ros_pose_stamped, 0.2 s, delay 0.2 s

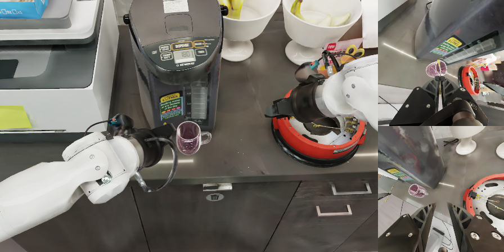R 526 -207 169, 42 43 -80, 34 -89 -30, 21. L 483 35 147, 62 -45 -64, 15 -73 67, 2. Camera 17 12 869, 57 -3 -82, -6 -100 0
right_pose: {position: {x: 0.5264, y: -0.2068, z: 0.1691}, orientation: {x: -0.940, y: -0.128, z: -0.250, w: 0.196}}
right_gripper: {position: 0.0212}
left_pose: {position: {x: 0.4828, y: 0.0353, z: 0.1471}, orientation: {x: 0.885, y: 0.190, z: 0.284, w: 0.317}}
left_gripper: {position: 0.0015}

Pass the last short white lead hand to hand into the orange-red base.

right_pose: {position: {x: 0.5013, y: -0.1665, z: 0.1797}, orientation: {x: -0.938, y: -0.068, z: -0.230, w: 0.251}}
right_gripper: {position: 0.0250}
left_pose: {position: {x: 0.4751, y: -0.0347, z: 0.1543}, orientation: {x: 0.864, y: 0.190, z: 0.285, w: 0.368}}
left_gripper: {position: 0.0000}
